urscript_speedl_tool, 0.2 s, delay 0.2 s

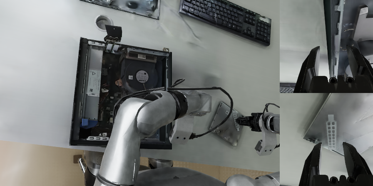R 603 652 69, 1 99 15, -100 2 -7, 33. L 286 611 106, 2 99 15, -100 1 4, 43. Camera 700, 29 93 21, 95 -30 0

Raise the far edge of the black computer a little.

speedl(in_tool([-0.008, 0.064, 0.002, -0.04, 0.21, 0.67]), a=5) # right
rq_move(133) # right
speedl(in_tool([-0.001, 0.001, -0.004, -0.01, 0.02, -0.01]), a=5) # left
rq_move(255) # left
